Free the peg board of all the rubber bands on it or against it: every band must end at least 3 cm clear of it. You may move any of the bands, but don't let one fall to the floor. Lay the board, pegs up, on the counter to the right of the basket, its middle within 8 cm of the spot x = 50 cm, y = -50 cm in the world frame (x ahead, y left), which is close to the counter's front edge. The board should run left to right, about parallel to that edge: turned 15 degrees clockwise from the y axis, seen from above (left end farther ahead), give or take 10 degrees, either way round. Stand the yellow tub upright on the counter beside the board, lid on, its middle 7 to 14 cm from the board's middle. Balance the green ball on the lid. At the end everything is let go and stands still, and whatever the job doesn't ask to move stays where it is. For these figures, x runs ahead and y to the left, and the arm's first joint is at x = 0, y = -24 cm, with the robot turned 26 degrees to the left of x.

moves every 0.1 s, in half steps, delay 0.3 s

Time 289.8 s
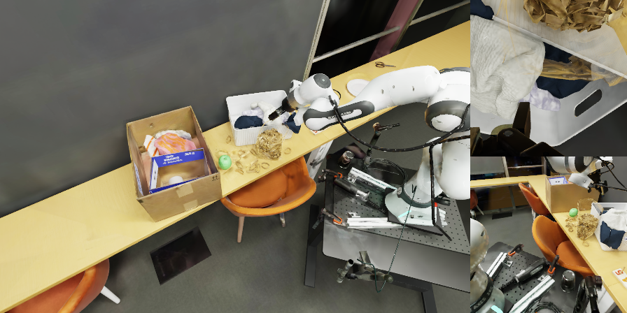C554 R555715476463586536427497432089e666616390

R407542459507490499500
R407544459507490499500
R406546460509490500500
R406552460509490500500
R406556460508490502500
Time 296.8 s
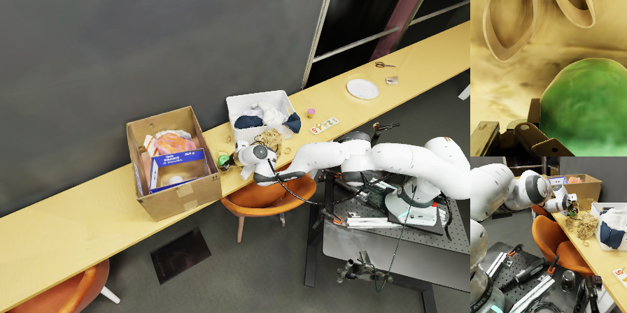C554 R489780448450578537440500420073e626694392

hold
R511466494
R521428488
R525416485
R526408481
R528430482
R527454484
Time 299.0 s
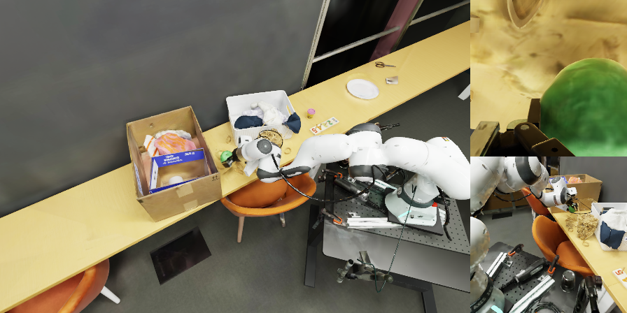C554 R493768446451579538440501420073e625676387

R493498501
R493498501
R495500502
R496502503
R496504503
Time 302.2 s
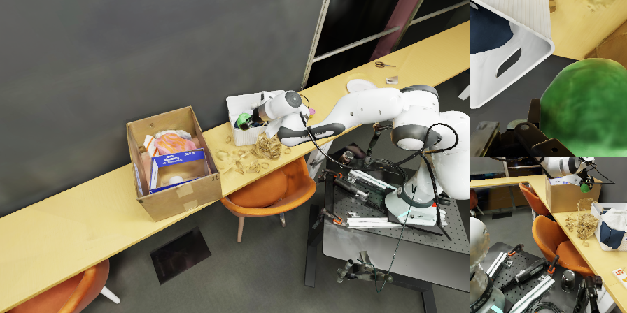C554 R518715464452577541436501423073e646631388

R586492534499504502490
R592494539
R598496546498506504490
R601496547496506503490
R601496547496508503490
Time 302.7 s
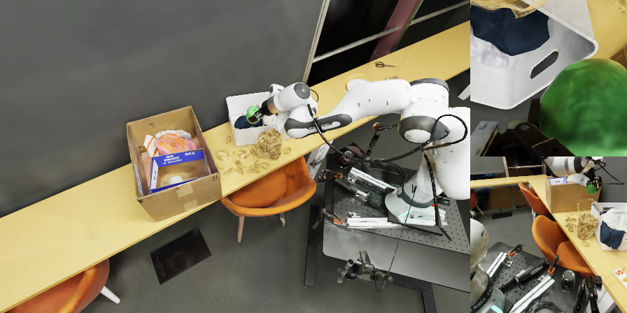C554 R528713473454578542434502425073e651627390

R599496544496506503490
R596496540496506503490
R594498540496506505490
R592498539496506505490
R592498539496506505490
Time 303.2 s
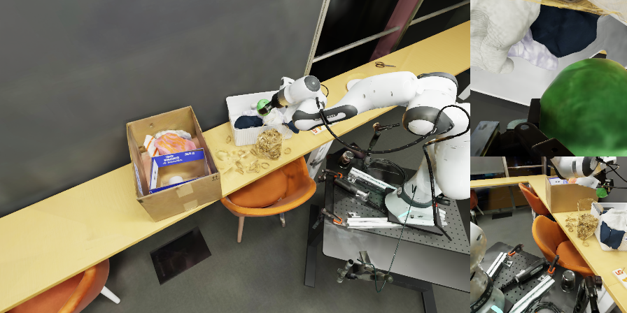C554 R543713488457578546430503429073e656624395

R592498539496506505490
R591500536495508506490
R591500536495508506490
R591502536496508505490
R591502536497508505490
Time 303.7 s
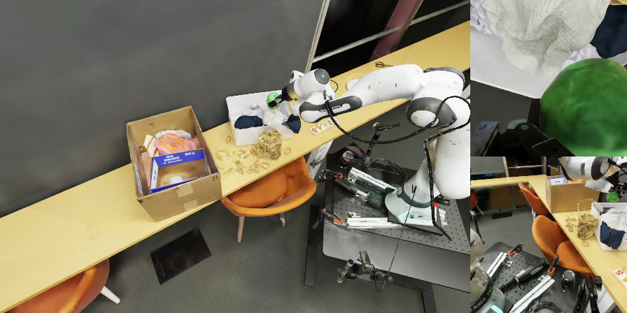C554 R557713501460578548427503432073e661622399

R590504538497508505490
R590506535497506505490
R590510535497506505490
R590512535497508505490
R590512533497508505490
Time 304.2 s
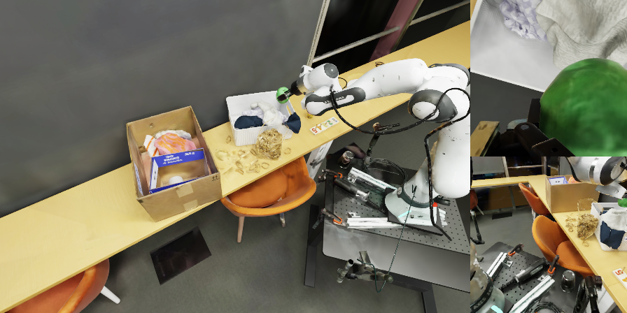C554 R571714514462578549423503436073e665621404

R589516533498508504490
R587520532500508504490
R587524532500508504490
R585532531500508504490
R585540531500508504490
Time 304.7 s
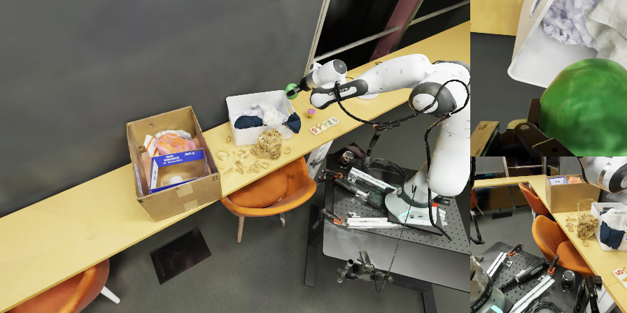C554 R585717525464579550421502439073e670621411

R584544533501510503490
R582552532501510503490
R579560528501510503490
R576562527501508503490
R574568521502508501490
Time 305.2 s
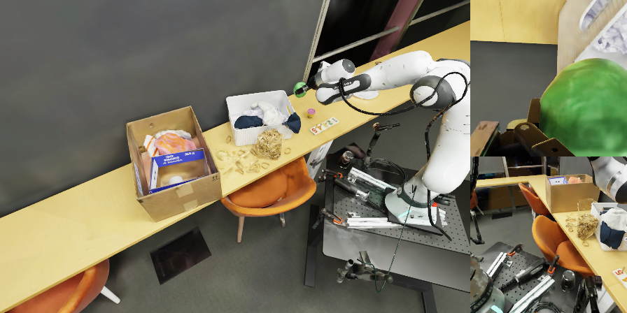C554 R600722534465579551418501443073e674622417

R573572519502508501490
R570574515502508501490
R569578512502508501490
R569578512502508501490
R569576512504508502490
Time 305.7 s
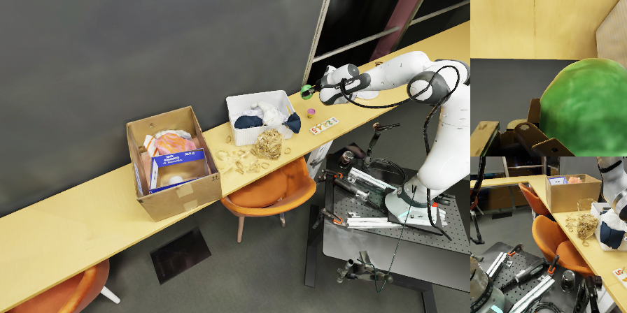C554 R613734542467579552416500446073e679626426

R564580510504508502490
R556582508502506501490
R547578504
R531562504503504499490
R519552502
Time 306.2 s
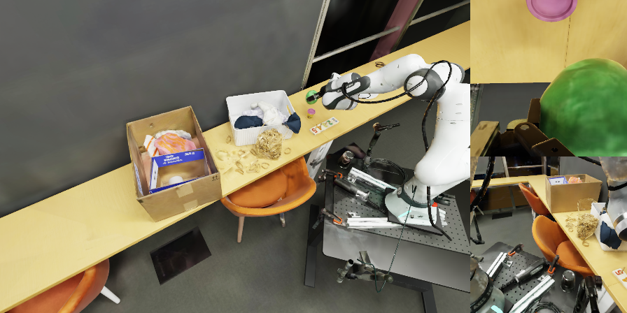C554 R625747546468579553414499449073e684633435

R507544499
R502540496
R503536495
R504532495
R506528496
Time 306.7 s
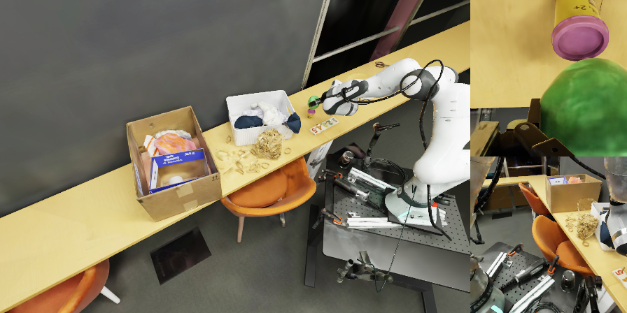C554 R630758548469579553413499451073e686639441

R507524494
R507520494
R505520494
R505520494
R503516493
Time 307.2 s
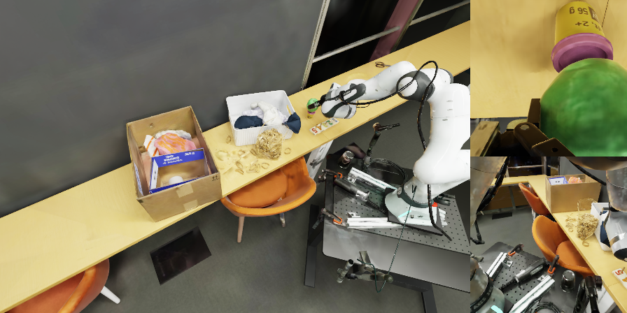C554 R630763548469579553413499451073e686642443

R503510493
R504506491
R506504492
R506504492
R506504492
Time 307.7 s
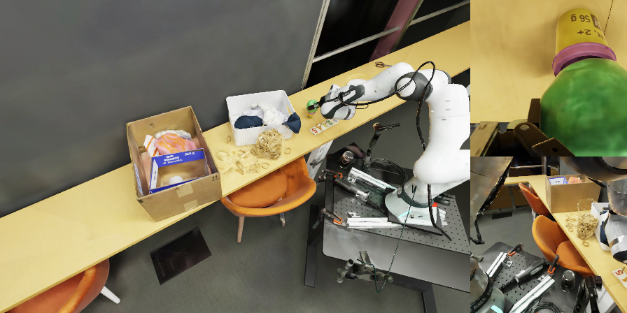C554 R630766548469579553413499451073e686644445

R505506489
R505504489
R503502488
R503502488
R502502490
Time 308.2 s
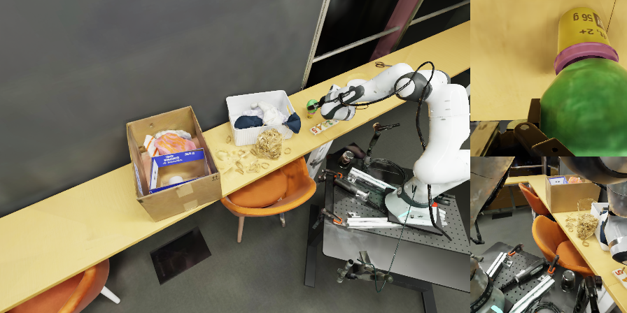C554 R630766549469578555413500451073e686645445

R502502490
R502502492
R502502492
R502500492
R502500492
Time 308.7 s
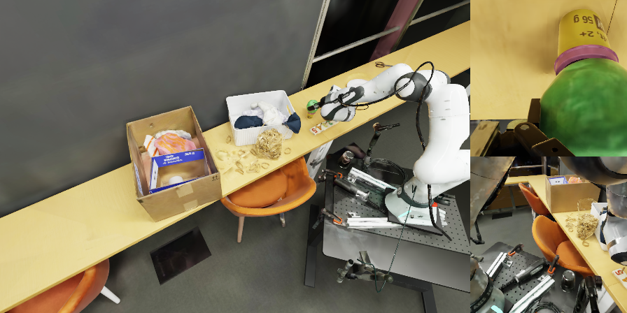C554 R630766548469577555413500451073e686645445

R503500495
hold
hold
hold
hold
R499500502500500500516
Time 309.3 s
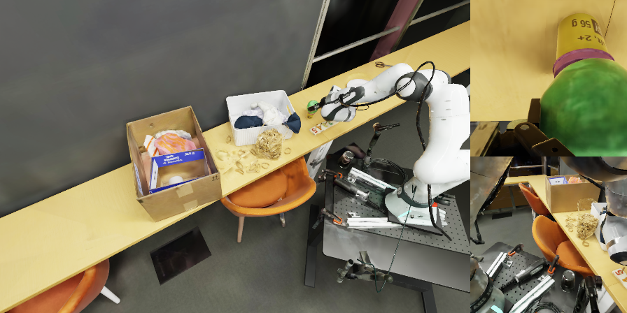C554 R630766547470578555413500451073e686644445

R499500502500500500516
R499500502500500500516
R500498504500500500509
R498494508
R498494508
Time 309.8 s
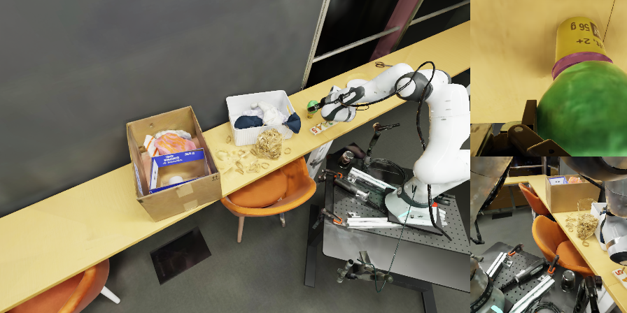C554 R630767546470578554413500451084e686644445

R498494508
R497494507
R497494507
R497496505
R498498504
hold
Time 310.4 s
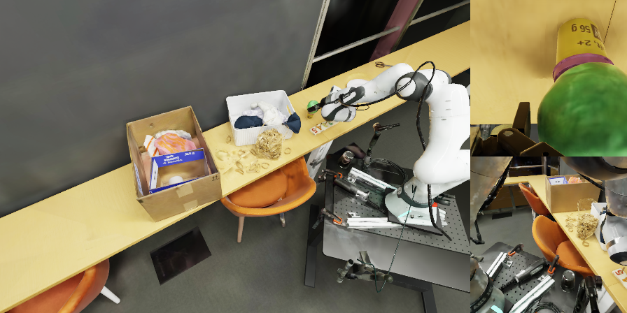C554 R631767547470578554413500451089e686644444

R503474495
R506446487
R510412478495500497500
R517390468489502495500
R521378459476502489500
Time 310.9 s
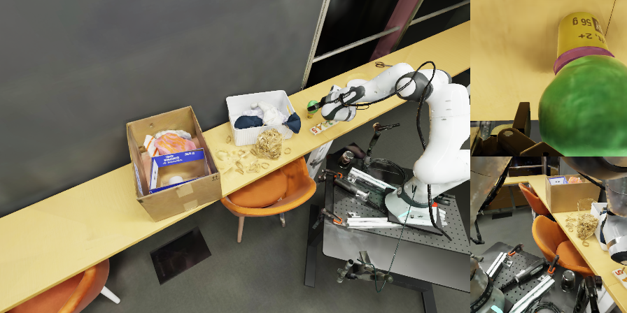C554 R630765548470578555413500451089e686643443

R522372453465504481500
R517400455469504486500
R508428464478504490500
R503472475488504497500
R507508486492504498500
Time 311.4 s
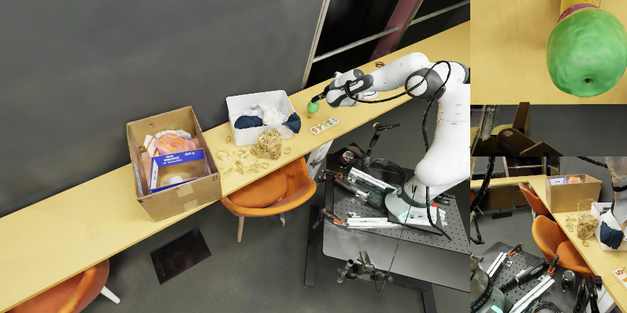C554 R632746546475585545414501450089e684630432

R508522493
R505522494
R502520496
R500520496
R499518497
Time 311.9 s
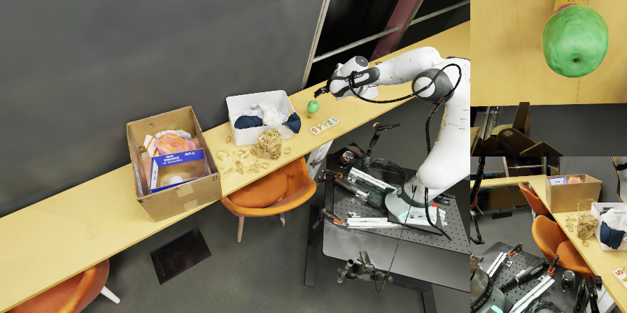C554 R633737543478589540413500451089e683624424

R498512499
R497506501
R496500503
R496496505
R496496505
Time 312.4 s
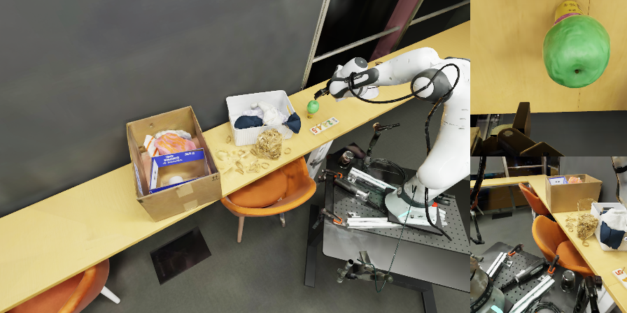C554 R634740542479590538413500451089e682624425

R496496503
hold
hold
hold
hold
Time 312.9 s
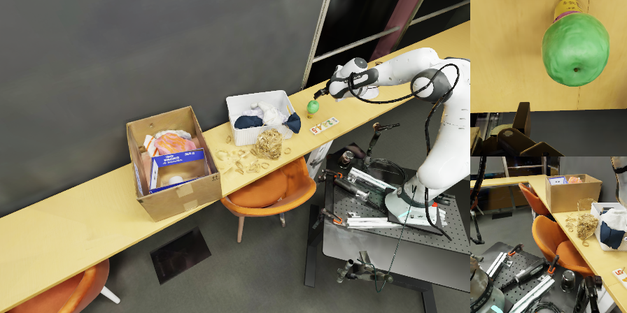C554 R633740542478590539413500451089e682624425

hold
hold
hold
hold
hold
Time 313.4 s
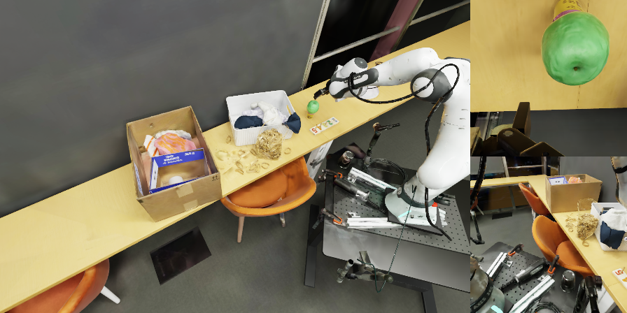C554 R633740542478589539413500452089e682624425

hold
hold
hold
hold
hold
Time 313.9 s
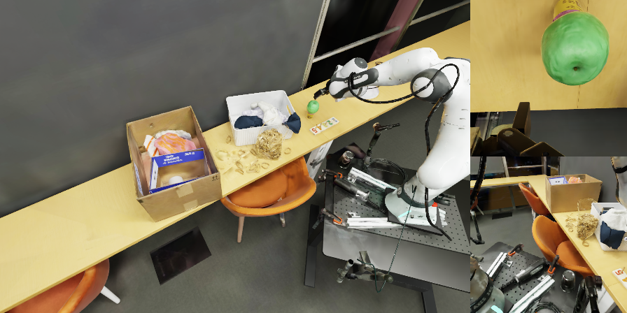C554 R633740542478589539412500452089e682624425

done
